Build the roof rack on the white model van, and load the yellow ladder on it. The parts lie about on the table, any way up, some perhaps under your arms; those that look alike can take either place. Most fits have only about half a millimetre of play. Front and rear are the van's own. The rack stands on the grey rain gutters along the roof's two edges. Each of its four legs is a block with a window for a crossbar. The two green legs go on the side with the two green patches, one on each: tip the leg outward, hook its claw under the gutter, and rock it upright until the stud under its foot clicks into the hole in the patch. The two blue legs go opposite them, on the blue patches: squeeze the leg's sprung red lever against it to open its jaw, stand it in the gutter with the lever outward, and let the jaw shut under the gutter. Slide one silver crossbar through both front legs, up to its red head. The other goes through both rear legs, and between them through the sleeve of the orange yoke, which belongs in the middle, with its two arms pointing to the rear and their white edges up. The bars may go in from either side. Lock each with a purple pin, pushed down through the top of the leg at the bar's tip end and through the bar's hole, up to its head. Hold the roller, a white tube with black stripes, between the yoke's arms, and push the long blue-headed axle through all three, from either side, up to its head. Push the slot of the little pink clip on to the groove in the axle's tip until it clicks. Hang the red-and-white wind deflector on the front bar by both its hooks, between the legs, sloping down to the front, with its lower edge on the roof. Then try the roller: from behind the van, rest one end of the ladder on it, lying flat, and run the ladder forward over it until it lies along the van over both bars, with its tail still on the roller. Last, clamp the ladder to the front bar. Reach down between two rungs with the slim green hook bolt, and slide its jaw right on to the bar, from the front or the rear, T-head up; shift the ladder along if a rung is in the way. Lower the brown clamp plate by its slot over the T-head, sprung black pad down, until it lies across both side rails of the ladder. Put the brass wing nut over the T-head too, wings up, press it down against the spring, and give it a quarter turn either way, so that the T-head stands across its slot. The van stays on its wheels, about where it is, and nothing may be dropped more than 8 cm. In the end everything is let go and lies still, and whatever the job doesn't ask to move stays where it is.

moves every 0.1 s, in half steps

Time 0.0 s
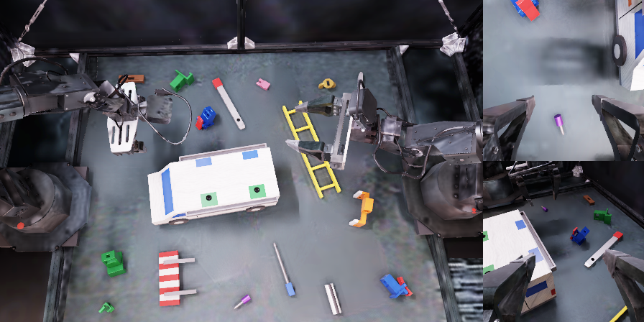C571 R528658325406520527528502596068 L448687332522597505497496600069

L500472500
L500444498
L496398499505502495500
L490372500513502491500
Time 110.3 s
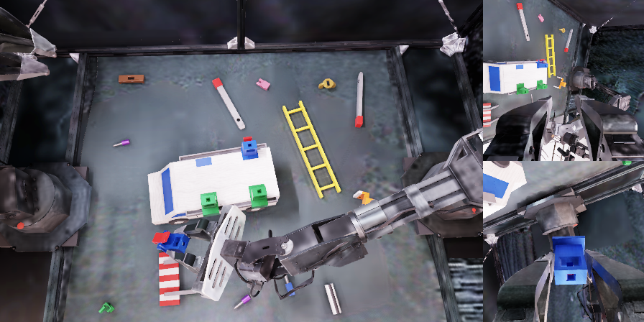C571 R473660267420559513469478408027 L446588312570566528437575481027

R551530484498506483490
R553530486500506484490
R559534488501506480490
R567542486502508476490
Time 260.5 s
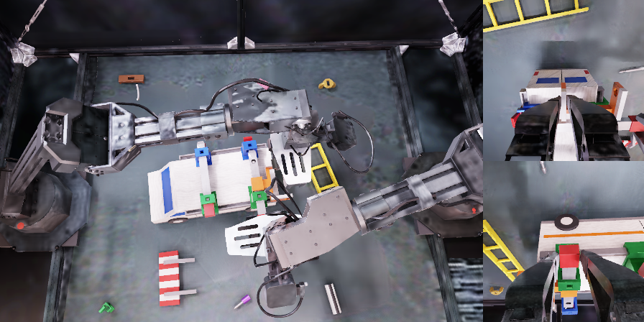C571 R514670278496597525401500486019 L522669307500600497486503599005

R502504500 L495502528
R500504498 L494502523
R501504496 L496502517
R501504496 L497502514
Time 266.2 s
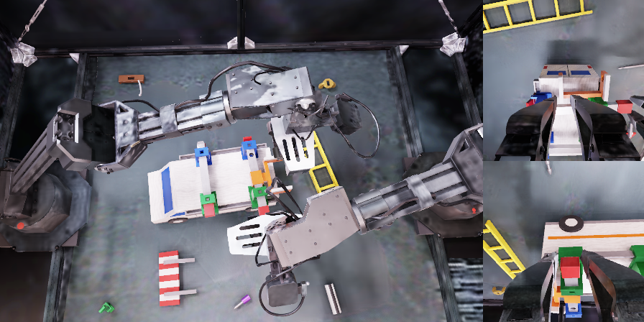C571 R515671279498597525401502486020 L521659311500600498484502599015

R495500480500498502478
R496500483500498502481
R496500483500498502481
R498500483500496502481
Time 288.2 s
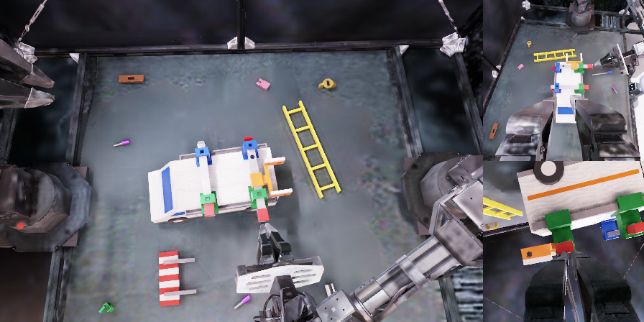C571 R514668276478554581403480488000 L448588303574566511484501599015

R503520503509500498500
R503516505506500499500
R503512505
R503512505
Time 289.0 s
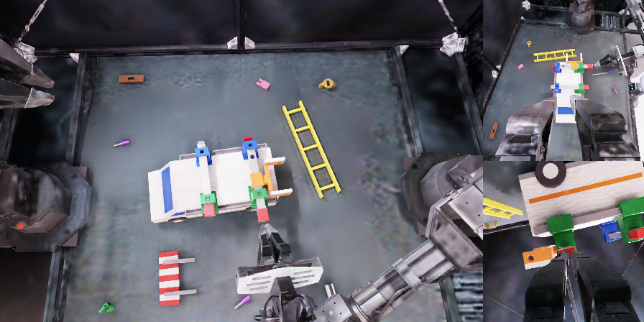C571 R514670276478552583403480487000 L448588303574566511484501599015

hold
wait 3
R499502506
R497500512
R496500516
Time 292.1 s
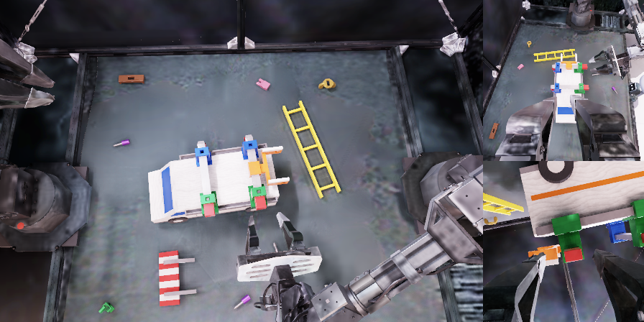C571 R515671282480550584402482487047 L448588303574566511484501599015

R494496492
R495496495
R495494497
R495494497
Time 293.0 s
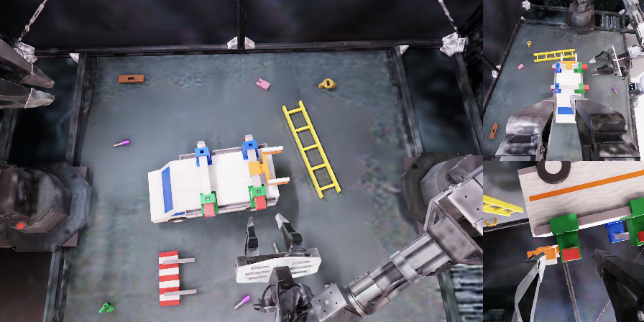C571 R514671281480551584402482488052 L448588303574566511484501599015

R500446500499490498520
R501432502497478495511
R503432505496466491500
R508448508497460487500
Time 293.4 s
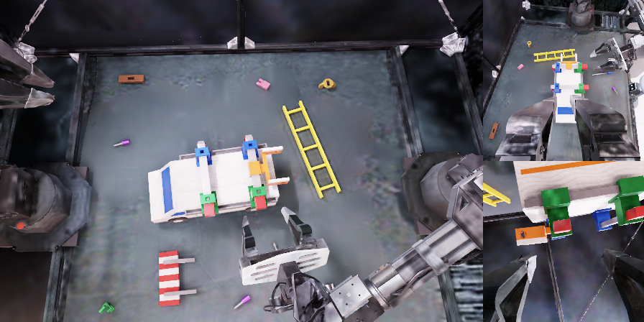C571 R514661281471554579404486474067 L448588303574566511484501599015

R510460509497458487500
R510470509497458487500
R510474509498458485500
R510480509498458485500
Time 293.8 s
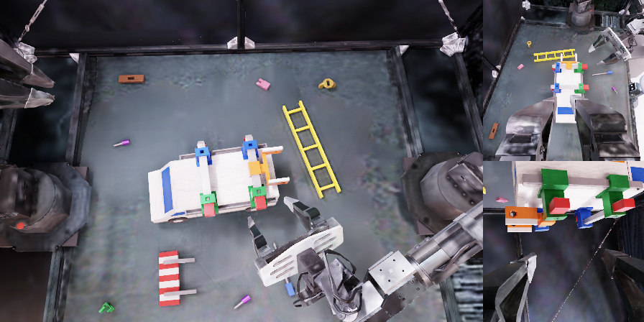C571 R515654282456558568414492450067 L448588303574566511484501599015

R510484511498458485500
R510490511498460485500
R509494515498462485500
R510500517498462483500
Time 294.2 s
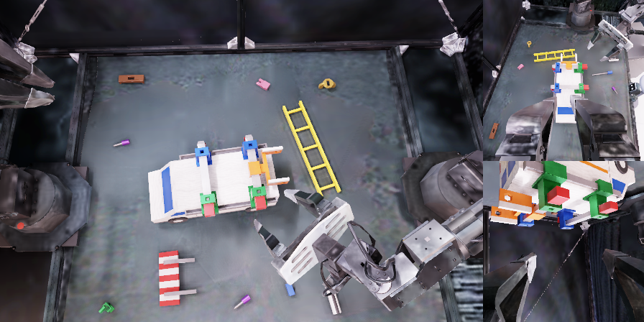C571 R516651282444564554429498429067 L448588303574566511484501599015

R511502515496460483500
R511508515496460483500
R511512515496462484500
R511516513498462485500
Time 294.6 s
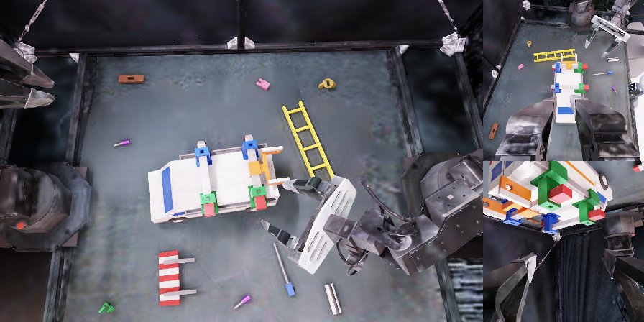C571 R517649283438570537450501414067 L448588303574566511484501599015

R509520513498460483500
R509524513496460483500
R512528511496462483500
R510530511496466484500
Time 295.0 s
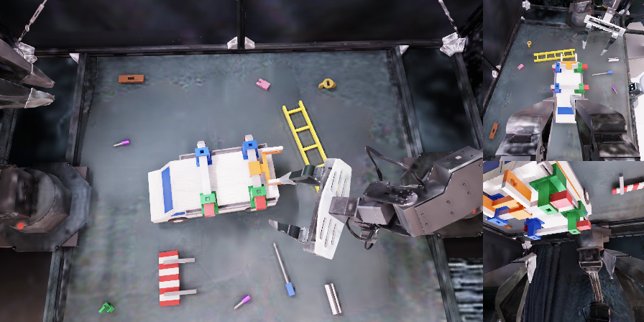C571 R518650284437575520474504403067 L448588303574566511484501599015

R510534509496470484500
R508530508495476488500
R506526508496488491500
R505522505498496493500
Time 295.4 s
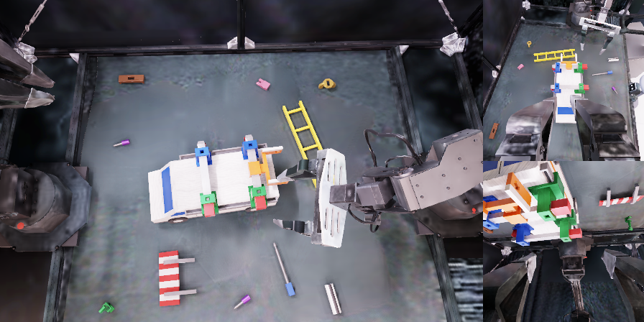C571 R519652285438578510487503401067 L448588303574566511484501599015

R505520503
R503518505
R502518507
R502518507
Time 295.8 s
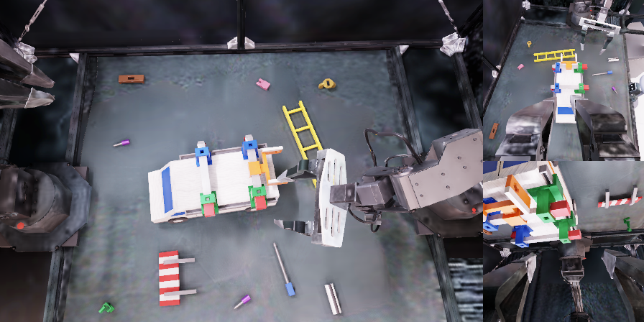C571 R519652285439578509487502401067 L448588303574566511484501599015

R503516505
R504514501
R502510500
R500504500
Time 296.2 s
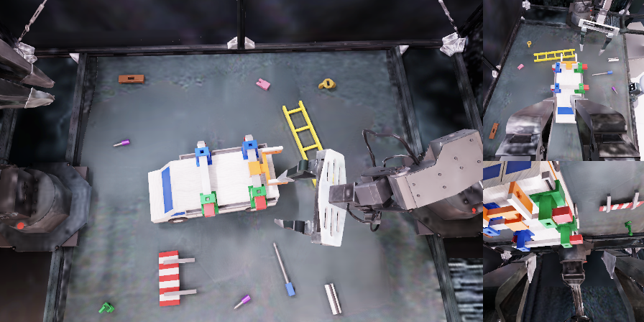C571 R520654285440579510487503401067 L448588303574566511484501599015

hold
hold
hold
hold
R493474502505498503464
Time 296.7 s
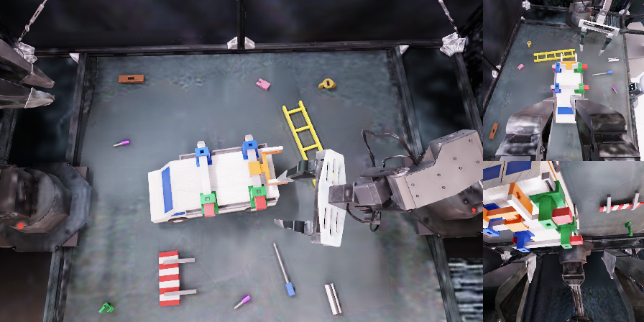C571 R520654285440579510487503401060 L448588303574566511484501599015

R486448505509494506464
R470440505519486513477
R456442504526480519495
R451450500532474522500
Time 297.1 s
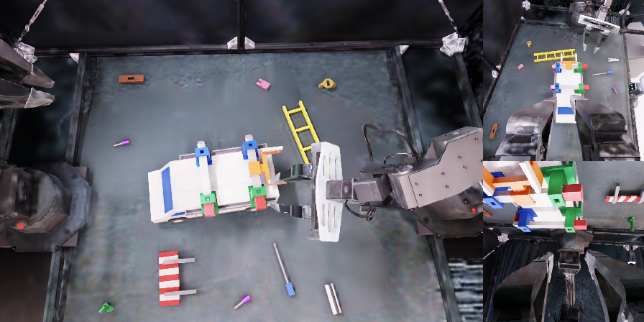C571 R515648287435574515495516401031 L448588303574566511484501599015

R447456497534472521500
R449458491534472521500
R451460488534472521500
R453458480536470519500
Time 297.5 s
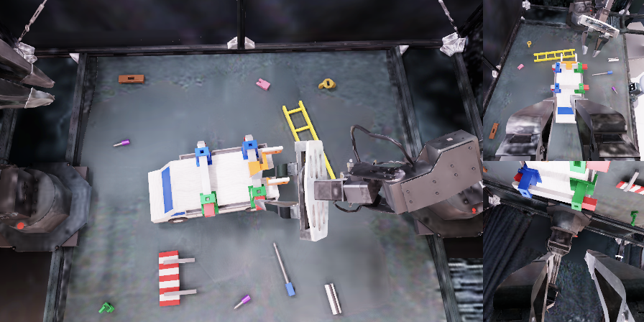C571 R508643288425564518508536407031 L448588303574566511484501599015

R454458476536468519500
R457462473535468517500
R460460470535468519500
R463462466535468517500
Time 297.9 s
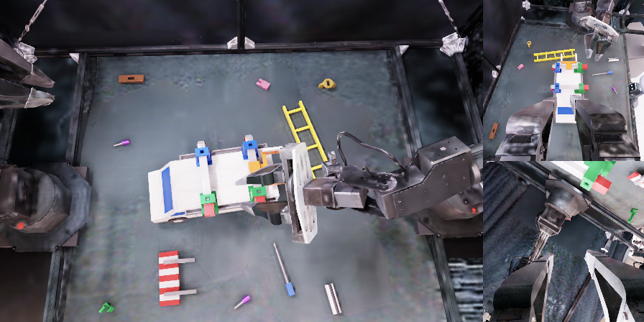C571 R501640285417553517520556419031 L448588303574566511484501599015

R464462462535468517500
R467464459535468517500
R469466457535466515500
R472468454537466515500
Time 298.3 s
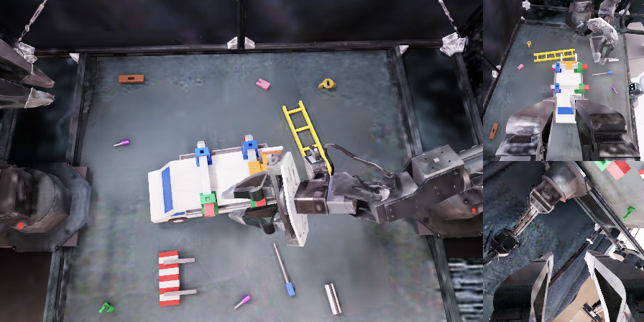C571 R497637280412545512528571435031 L448588303574566511484501599015

R474470454535466515500
R478472449536466513500
R479474450536466513500
R482478446536466513500
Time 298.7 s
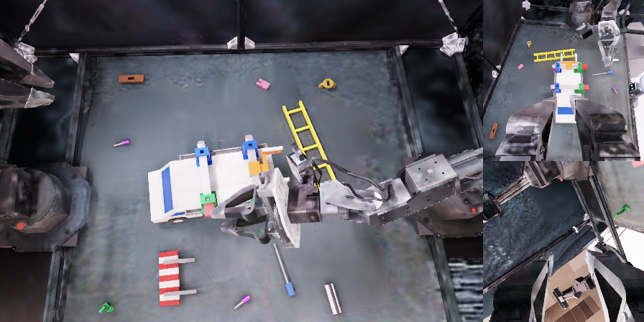C571 R493636273408538502534585461031 L448588303574566511484501599015

R484480447536466513500
R487484445536466511500
R489486444536466511500
R491488444534466511500
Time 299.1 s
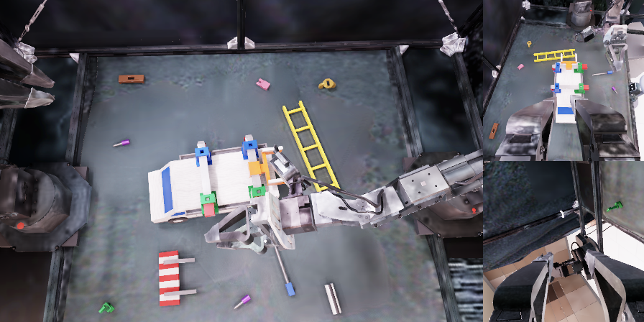C571 R491637265407535492536592487031 L448588303574566511484501599015

R493488445534466512500
R497492446534466511500
R498498448534466511500
R501500445534466511500
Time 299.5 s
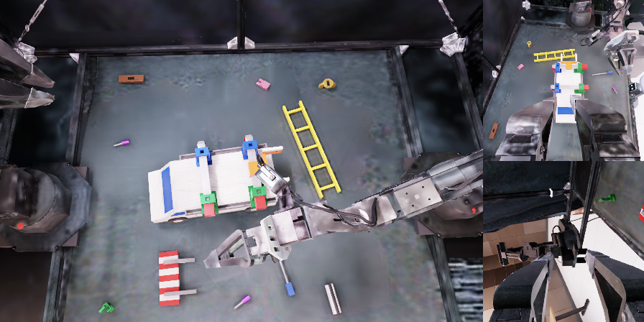C571 R490640257408535481533593514031 L448588303574566511484501599015

R503502447535466509500
R505502448535466509500
R506506452535466509500
R507508454533466508500
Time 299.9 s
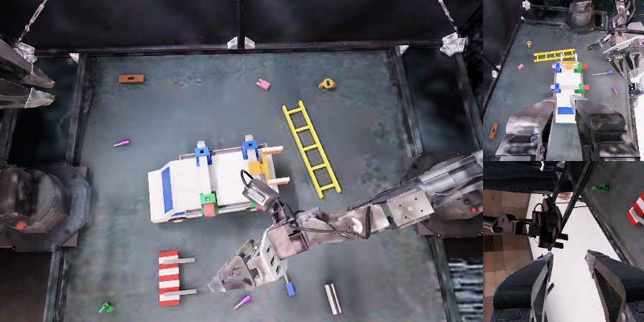C571 R491645251412538472527589537031 L448588303574566511484501599015

R509510455533466508500
R512514458533466506500
R512514460533466506500
R514516460535466507500
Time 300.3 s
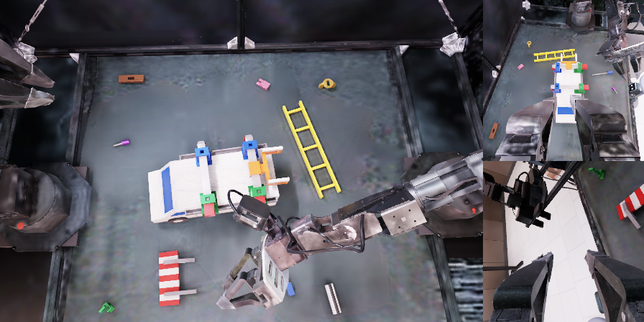C571 R494653245419546462515577561031 L448588303574566511484501599015

R515518465533466506500
R516518469533466506500
R517522471533466506500
R516522477533468506500
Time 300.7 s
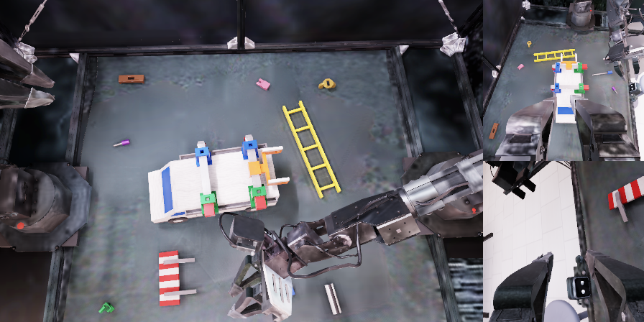C571 R498660242427553458503564576031 L448588303574566511484501599015

R516522475532468506500
R517524482532466504500
R518524484534466504500
R517524490534466504500
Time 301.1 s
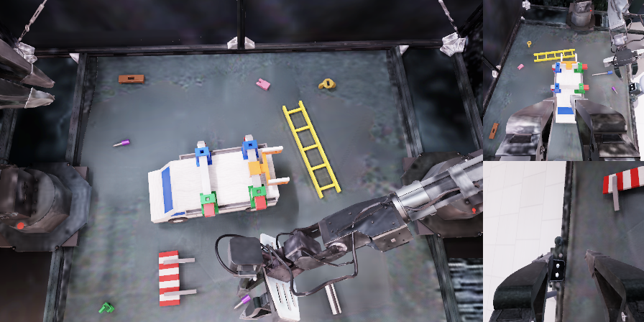C571 R502670240437565457485545588031 L448588303574566511484501599015

R517526490532466504500
R516524496532468504500
R517526498533468502500
R516524502533468502500
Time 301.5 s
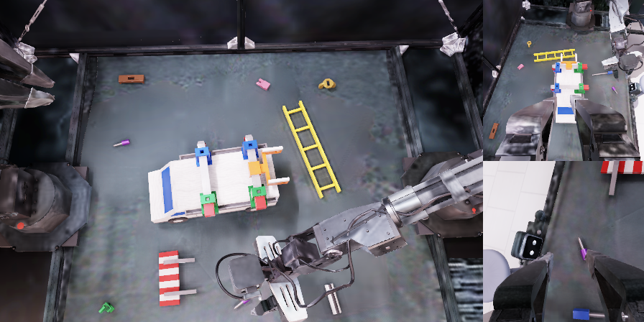C571 R507678242447575460468526591031 L448588303574566511484501599015

R515522506533468502500
R515522508533468502500
R512520509531468501500
R506506501520478503500
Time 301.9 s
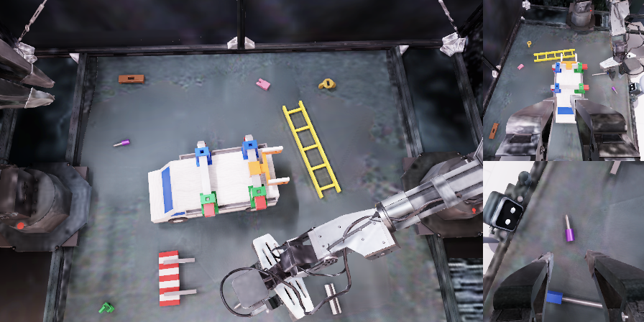C571 R511686246456584468452508587031 L448588303574566511484501599015

R499506496511486505500
R492506492507490506500
R492508492505492505500
R492506490503494505500
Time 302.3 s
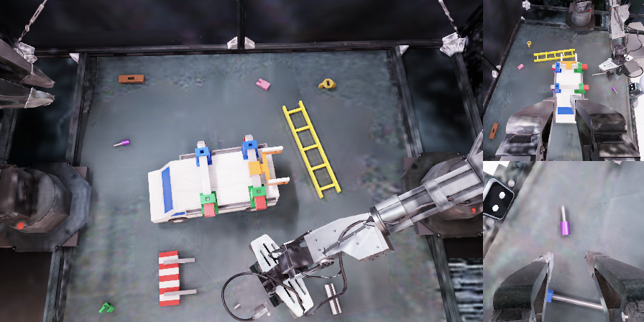C571 R511691247459586471447503585031 L448588303574566511484501599015

R493502488503494505500
R492500490503494505500
R493496488501494504500
R491496487501496504500
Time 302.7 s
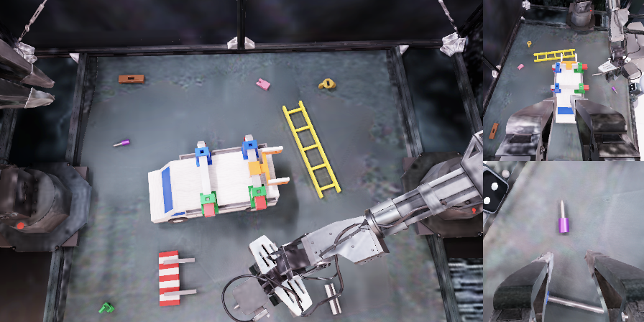C571 R512694248460588473445501583031 L448588303574566511484501599015

R489496487501496506500
R489488485499496506500
R489482485499498506500
R489480485496498507500
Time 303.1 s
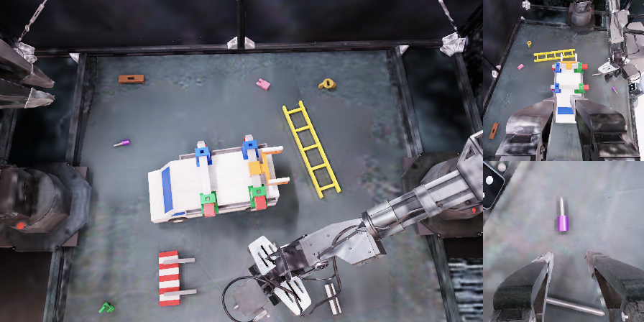C571 R512696248461588473443500582031 L448588303574566511484501599015

R489478485496500507500
R489478485497500505500
R491480487497500505500
R491480485497500505500
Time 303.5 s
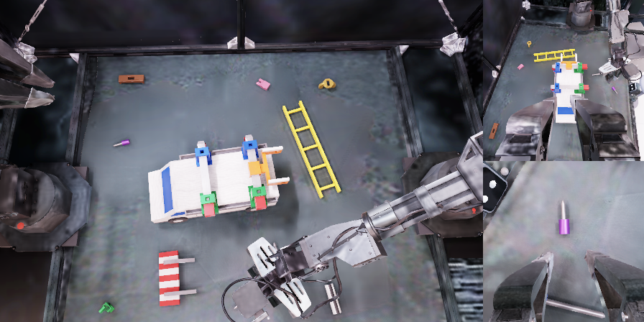C571 R511695247460588473443499582031 L448588303574566511484501599015

R494486490
R495486497
R497488497
R498492500
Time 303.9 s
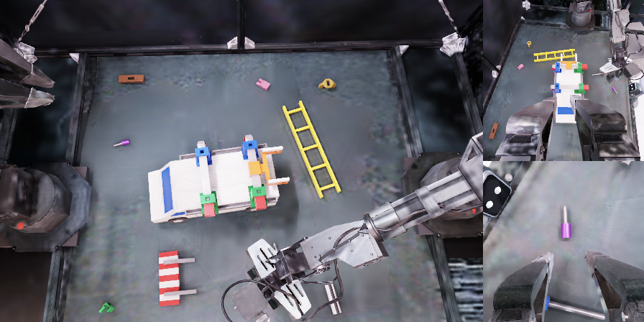C571 R511694246459587472443499582031 L448588303574566511484501599015

R498494501
hold
hold
hold
R493516494
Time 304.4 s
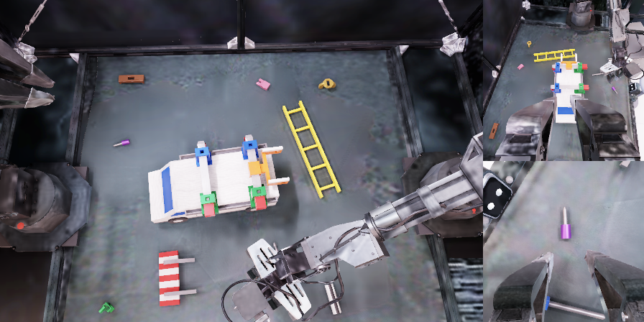C571 R510693246458586472443499582031 L448588303574566511484501599015

R486528488
R487538486
R492538492
R494534492
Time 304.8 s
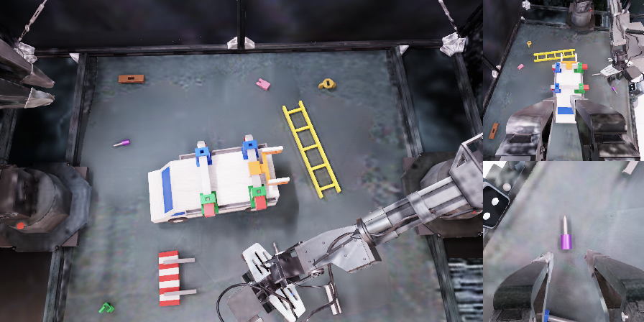C571 R508696244457586472443499582031 L448588303574566511484501599015

R495532495
R495532495
R498530493
R497528495
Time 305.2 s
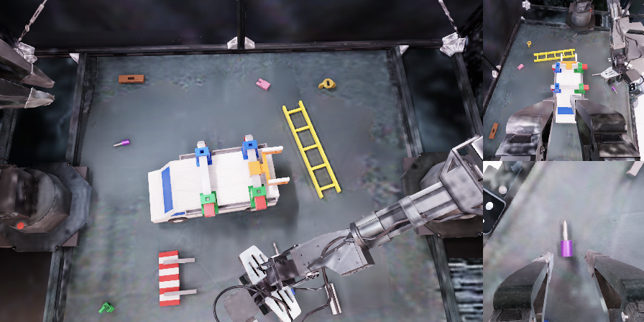C571 R506699243457586472444499583031 L448588303574566511484501599015

R497528495
R499526496
R500520498
R502516499
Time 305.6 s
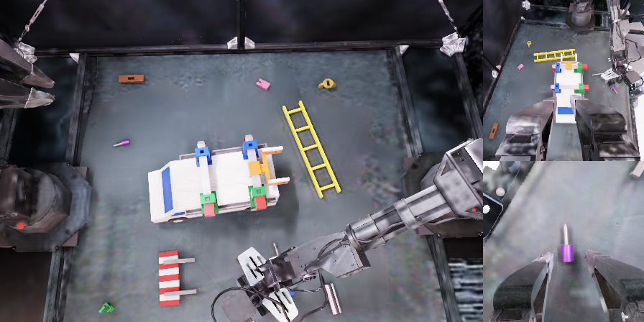C571 R505701242457586472444499583031 L448588303574566511484501599015

R502514499
R504516501
R506518499
R502510499
